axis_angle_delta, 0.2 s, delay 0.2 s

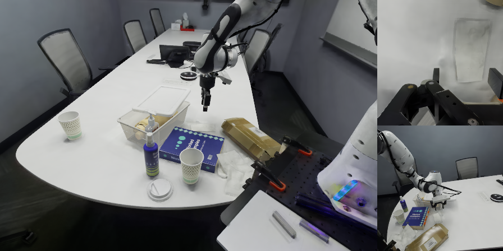R 622 -140 110, 0 0 -100, -75 66 0, 65. Camera 70 553 601, 56 -60 -57, -70 -71 5

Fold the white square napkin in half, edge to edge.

position: -0.7 0.3 3.2; rotation: -0.14 -0.97 -0.19 0.1; gripper: 8.7
